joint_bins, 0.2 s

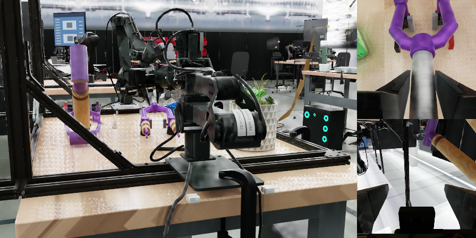R joints -5 0 3 1 -35 1, -80 -240 211, -49 87 2, -87 -49 -1, 80. L joints 13 76 30 1 9 22, 42 125 88, -2 -71 -71, -97 17 -15, 25. Camera -283 -1223 269, 30 94 -17, 95 -30 0

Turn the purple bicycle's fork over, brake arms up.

128 128 128 128 128 128 255 135 115 133 129 145 131 0
